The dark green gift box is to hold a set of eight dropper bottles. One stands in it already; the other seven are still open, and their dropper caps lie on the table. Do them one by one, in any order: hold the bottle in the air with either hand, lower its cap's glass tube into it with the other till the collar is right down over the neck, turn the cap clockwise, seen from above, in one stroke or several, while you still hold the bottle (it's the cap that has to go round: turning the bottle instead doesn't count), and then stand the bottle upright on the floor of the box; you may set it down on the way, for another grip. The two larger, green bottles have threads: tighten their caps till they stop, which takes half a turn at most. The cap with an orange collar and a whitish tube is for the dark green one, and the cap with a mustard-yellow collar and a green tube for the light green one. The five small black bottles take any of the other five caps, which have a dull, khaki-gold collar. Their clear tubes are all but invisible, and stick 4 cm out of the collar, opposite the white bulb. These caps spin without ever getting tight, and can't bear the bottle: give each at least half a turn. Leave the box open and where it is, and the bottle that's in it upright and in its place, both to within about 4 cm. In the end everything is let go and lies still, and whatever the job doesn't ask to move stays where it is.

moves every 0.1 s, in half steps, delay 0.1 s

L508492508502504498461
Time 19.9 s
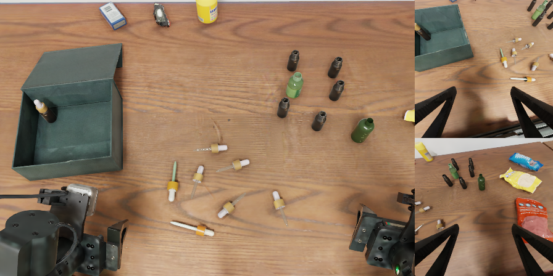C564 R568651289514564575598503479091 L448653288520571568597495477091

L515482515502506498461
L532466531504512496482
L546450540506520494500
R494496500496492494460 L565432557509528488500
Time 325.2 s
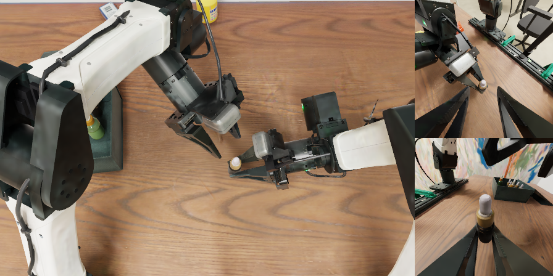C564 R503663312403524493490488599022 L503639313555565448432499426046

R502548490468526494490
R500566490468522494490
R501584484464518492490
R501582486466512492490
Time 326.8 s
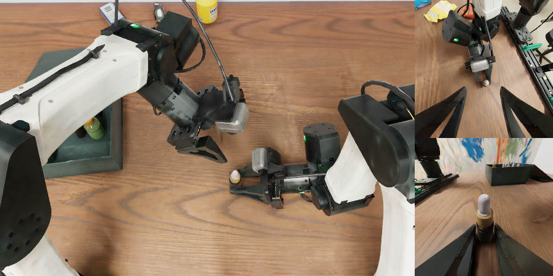C564 R503677311403525502503502600049 L503644315562575477478488403056

R500496504 L492514492480412539500
R508494504 L488514497484410539500
R516492503 L486516501486408539500
R532488500 L486516505490408539500
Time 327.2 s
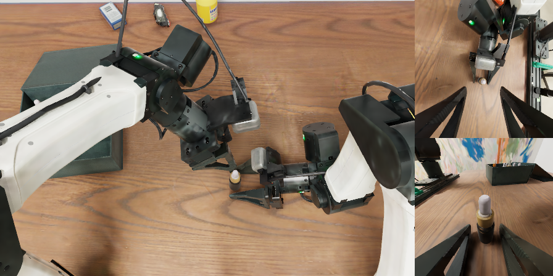C564 R503677310404526501502504600049 L504647313554584493520479404056

R544484502506504500500 L484514509492406536500
R558476507510512500500 L483514511496406536500
R563468509514518501500 L483512513498406536500
R560458505516524501500 L483510515500406536500
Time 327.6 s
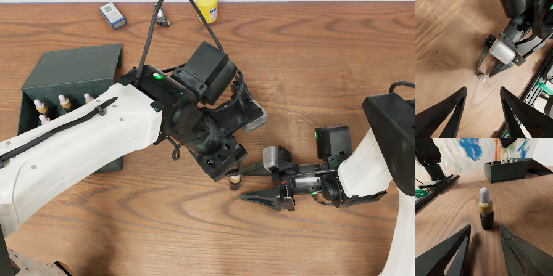C564 R511676310404528506509508599049 L504651312537593505561480423056

R556454501512526501500 L483508517500406536500
R544460500508524502500 L491508524504410534500
R536468502502524502500 L495508524506414532500
R528478501498520500500 L505514516509432524500
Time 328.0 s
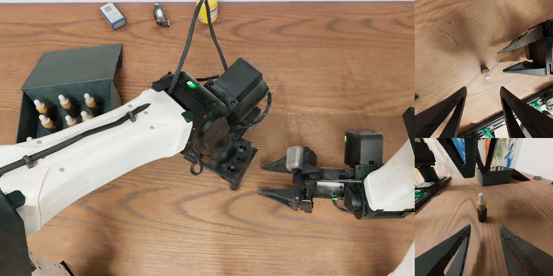C564 R519669311405526520520500598049 L502655311514599509589492456056

R524484499494518500500 L516520507513450515500
R522484503498516500500 L516516503512470509500
R522486503498514500500 L516508505512482505500
R518488503500512500500 L511498514512488501500
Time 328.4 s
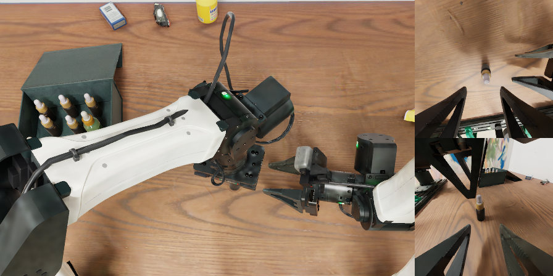C564 R521668310407526525527503596049 L504660309505599510596498473056

R512490503502508498500 L507494516512494501500
R510494502500506498500 L505492516512496501500
R508494502 L505492516512498501500
R508494502 L505492514512500501500
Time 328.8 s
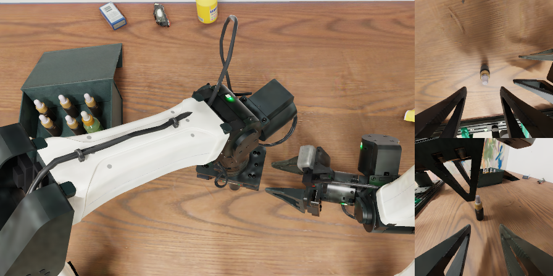C564 R522667311407527527529504596049 L504660309505599511597498476056

R508494502 L505492514512500501500
R506496502 L502494510510500504500
R504498500 L502494508506500502500
L502494506
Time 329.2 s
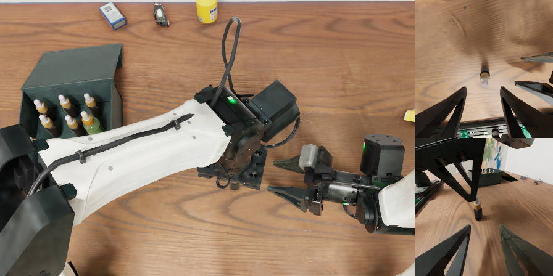C564 R523667311408527529530502595049 L505660310503599515597501476056

L504496506
L504496504
L504496502
hold
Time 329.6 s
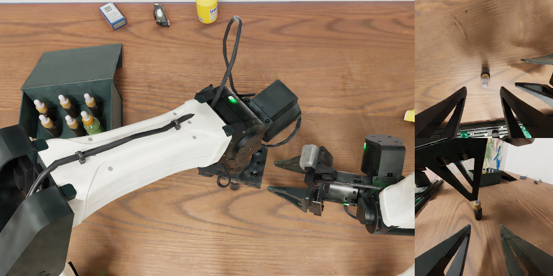C564 R523667311408527529531502595049 L505659311503599516597501476056

hold
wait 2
L502514500
L504526502
L502546500
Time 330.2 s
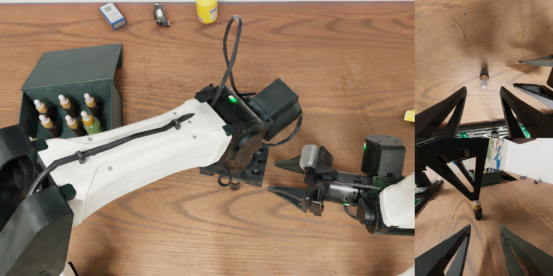C564 R523667311408527529531503595049 L507659312505598518597499476056

L494564494496500504500
L483574487494500508500
L477578481492500510500
L479568481492500508500
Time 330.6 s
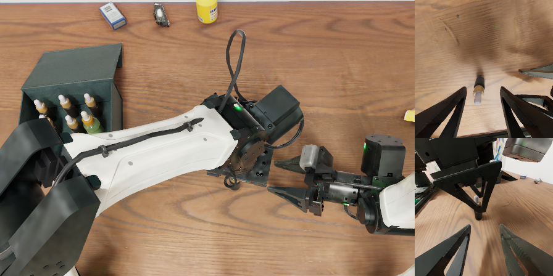C564 R523667311408527529531503595049 L508667314507598519597498476056

L479558481492500508500
L479540483494500506500
L479528483494500506500
L479522483494500506500
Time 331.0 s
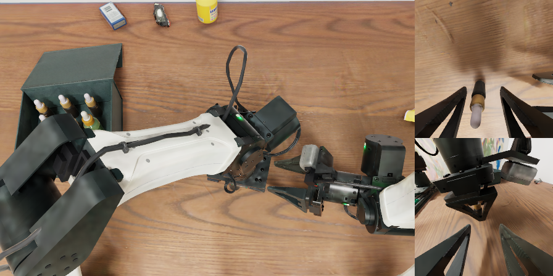C564 R523667311408527529531503595049 L508672314506598519597498476056

L481520483494500506500
L481520483494500506500
L481520483494500506500
L485516487496500504500
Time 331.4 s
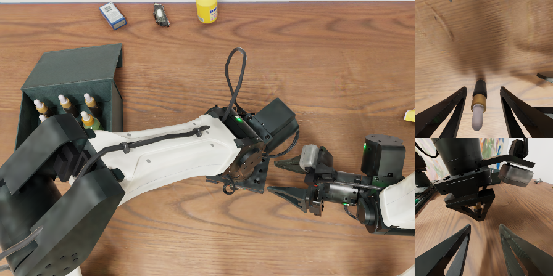C564 R523667311408527529531503595049 L507673312505598517597500476056

L492510492
L498504496
hold
hold
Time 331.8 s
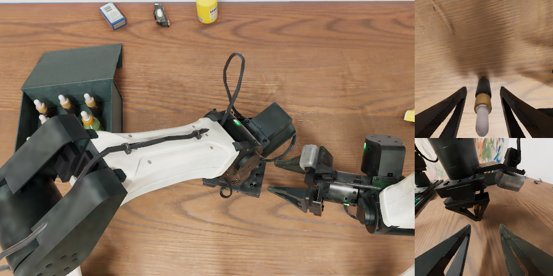C564 R523667311408527529531503595049 L506674312504599517597500476056

L500500500500500500460
L500500500500500500460
L500500500500500500476
L500500500500500500489
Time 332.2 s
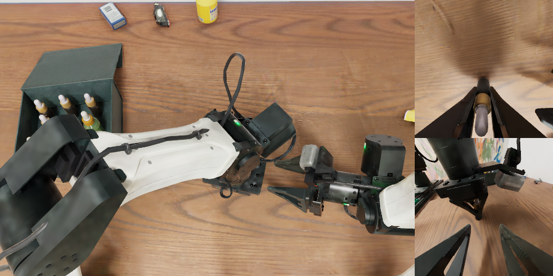C564 R523667311408527529531503595049 L506674312504599516597500476022

L500500500500500500489
L500500500500500500490
R506498500500504500500 L500488500
R514494499498506498500 L500474500
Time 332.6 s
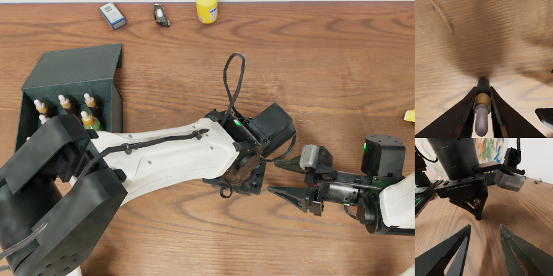C564 R523667311408527529531503595049 L506674312504599516597500476022

R526490499498512496500 L494448502
R532484502500516494500 L492420506
R542482502500520492500 L469396526506494492490
R550482502500524490500 L448380543509490486490
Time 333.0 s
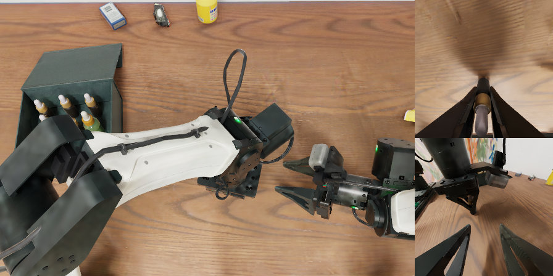C564 R528664310411530536540508591049 L501670309498599512597505476022

R560478503501528488500 L420380550511488487490
R566476503499532486500 L408386548510488490490
R572474505499534484500 L402394545508490490490
R578472504499536482500 L398396545508492490490
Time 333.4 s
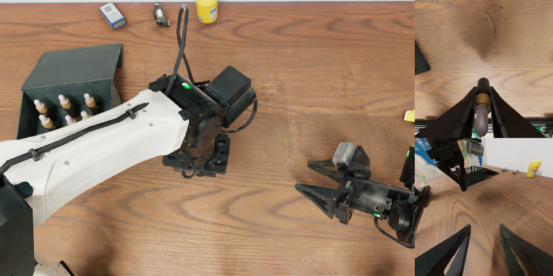C564 R539660309421536550557512581049 L484656315497599513599504488022

R582470506499536480500 L396406547510494490490
R589464514501538478500 L392418545510494490490
R593458520503538476500 L384440544510494492490
R595456517499538476500 L380454542510494494490
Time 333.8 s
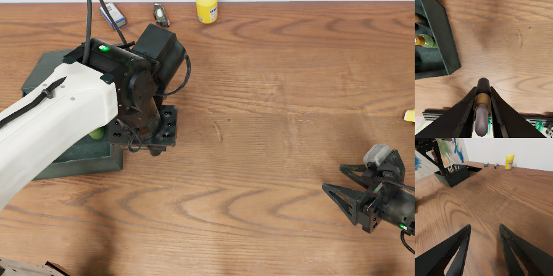C564 R552656307437545564575513565049 L463647322497599513600503499022

R595458513497536476500 L376464540510496494490
R595458513497536476500 L376468538508498496490
R589462512497534478500 L376470536508498496490
R582464508495532480500 L378470540508498496490
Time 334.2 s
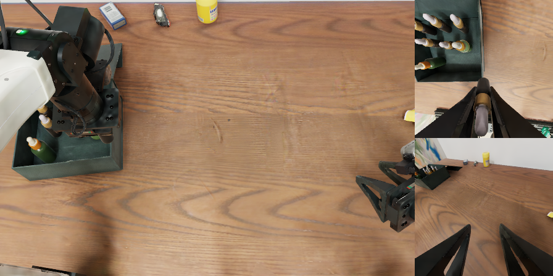C564 R566651307456552573588509546049 L440645327497599513600502509022

R570468507495528484500 L400492537508500496490
R562470507495524486500 L421514532506504496490
R548474508496520490500 L459526522506506496490
R540476508496516492500 L486534511504508496490
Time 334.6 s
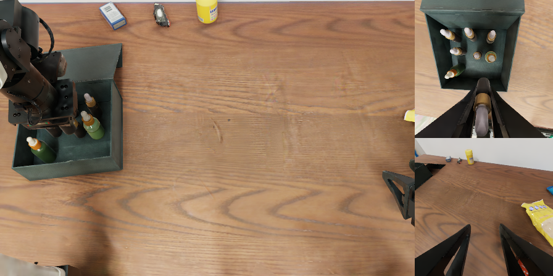C564 R575648307470557576594504534049 L425647332496599516599502514022

R534478506498512494500 L500532498500508496490
R530480507498510494500 L502528496500506496490
R522482509500508496500 L500514498
R516482509
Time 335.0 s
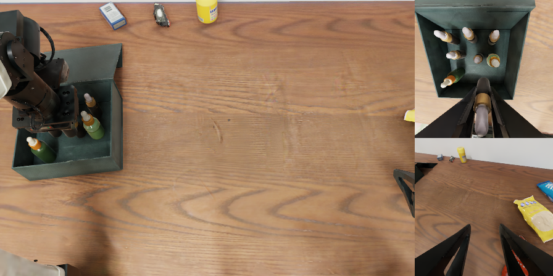C564 R578647307475559577596503529049 L425653332497599516599502512022

R514484509
R514482509
R512484509
R512482509
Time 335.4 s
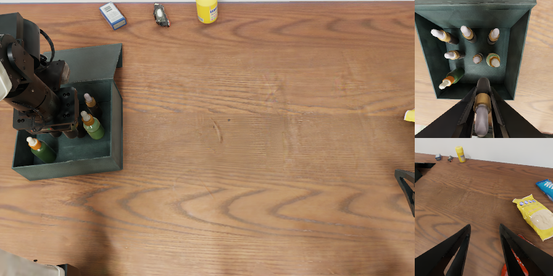C564 R578647307476559577596503528049 L425653332498599516599501511022

R508488508
R506494506
R502498502
R502498502
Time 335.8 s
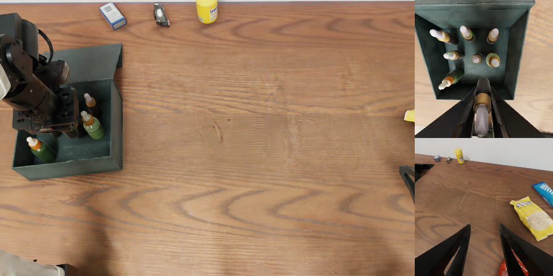C564 R580645308477559577596503527049 L425653332499599516599500510022

hold
hold
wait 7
L500514498
L502532494500498502490
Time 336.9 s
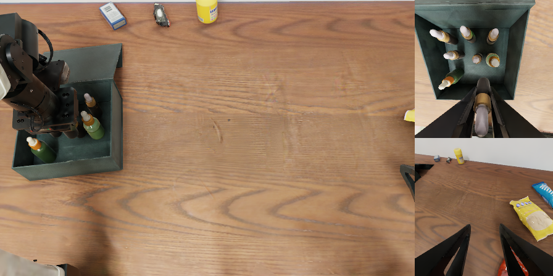C564 R580645308477559577596502527049 L425653332499599517599500510022

L502560492
L502576492
L502580492494498500490
L501582488490498500490
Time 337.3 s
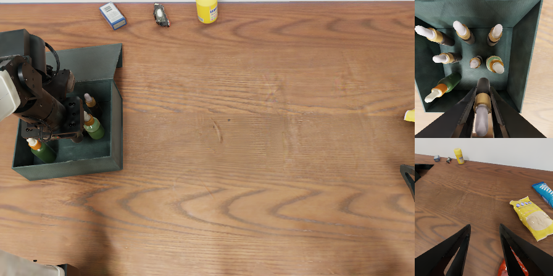C564 R580645308477559577596502527049 L425663333498598520599500510022

L501570488488498501490
L501558488490498500490
L500546492492498500490
L500542492492498500490
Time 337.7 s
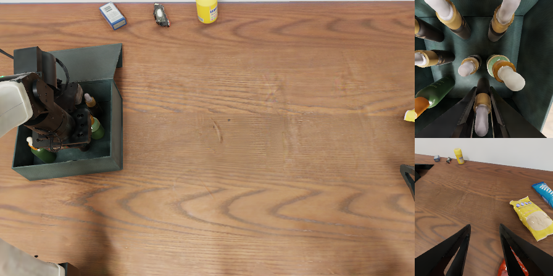C564 R580645308477559577596502527049 L425670332498598519599500510022

L500534492492498500490
L500526492492498500490
L500518492492498500490
L502518494494498500490
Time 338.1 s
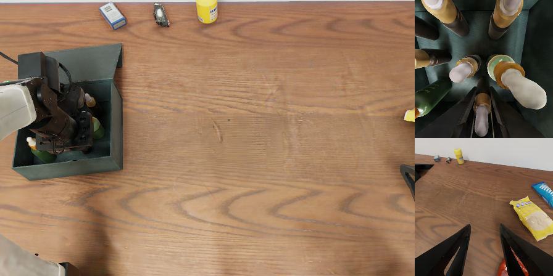C564 R580645308477559577596502527049 L425673332498598519599500510022

L502514494494498500516
L502510494492498500516
L500496494494498500510
L498484494494498500500
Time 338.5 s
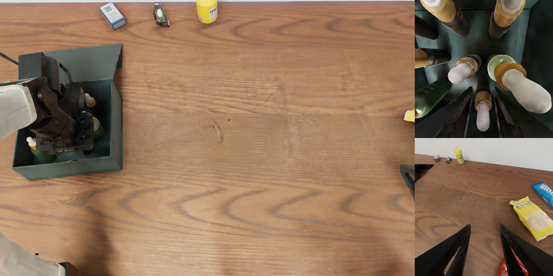C564 R580645308477559577596502527049 L425673331498598517599500510036

L498456500
L499428512
L495396524508500504500
L495378528512500503500
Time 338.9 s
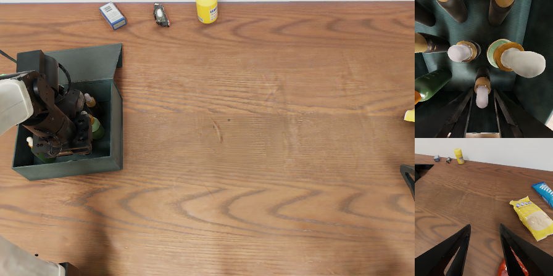C564 R580645308477559577596502527049 L426667328499599511599499510036

L497380512518500505500
L498388498522498505500
L501414470530498505500
L502438454536498506500
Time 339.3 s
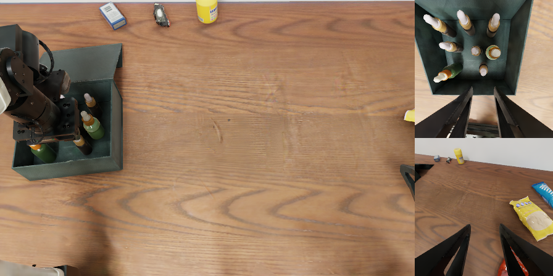C564 R580645308477559577596502527049 L426650327498598521599500511036

L507464434536500504500
L509480428532500502500
L507484438528502503500
L509486447524502501500
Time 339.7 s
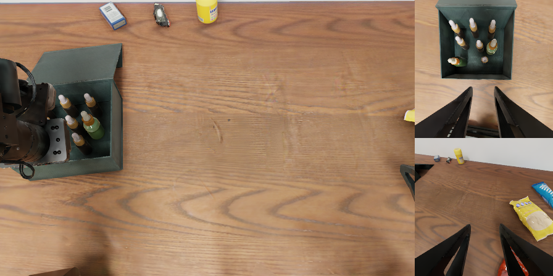C564 R580645308477559577596502527049 L427645315495591541599501512036

L508490466516504501500
L507496476512504501500
L503500488506504500500
L504502494
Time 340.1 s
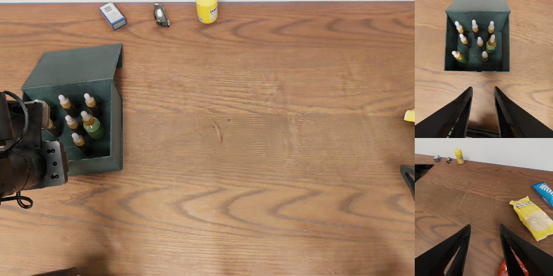C564 R580645308477559577596502527049 L427643310494587549599501512036

hold
hold
hold
hold
hold
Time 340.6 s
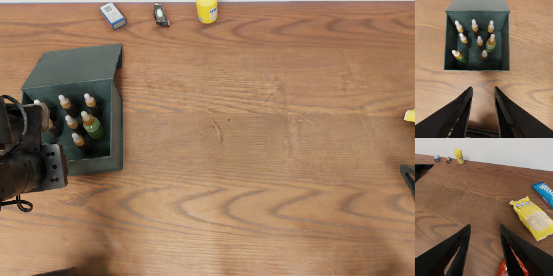C564 R580645308477559577596502527049 L428643310494587549599500511036

hold
hold
hold
hold
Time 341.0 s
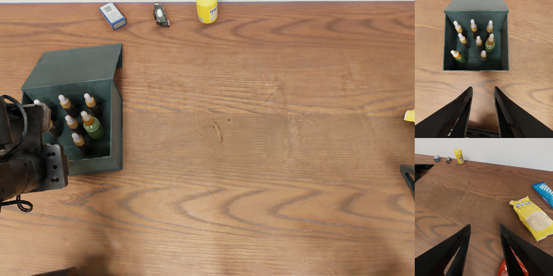C564 R580645308477559577596502527049 L428643310495587549599500510036

hold
hold
hold
hold
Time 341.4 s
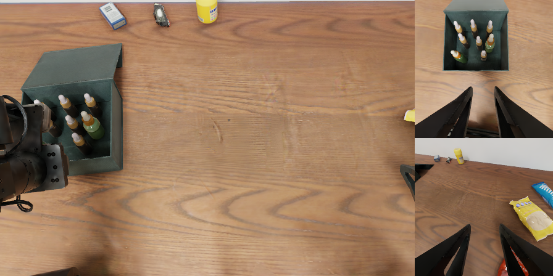C564 R580645308477559577596502527049 L428643310495587549599500510036

hold
hold
hold
hold
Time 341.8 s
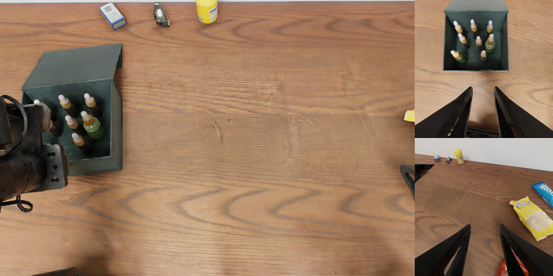C564 R580645308477559577596502527049 L428643310495587549599500510036

hold
hold
hold
hold
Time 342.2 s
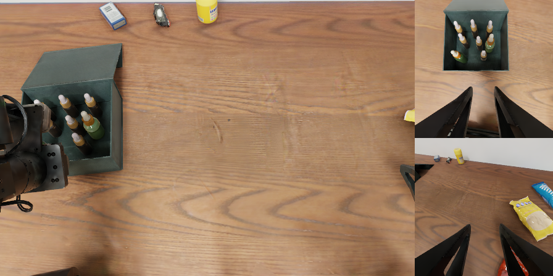C564 R580645308477559577596502527049 L428643310495587549599500510036

done
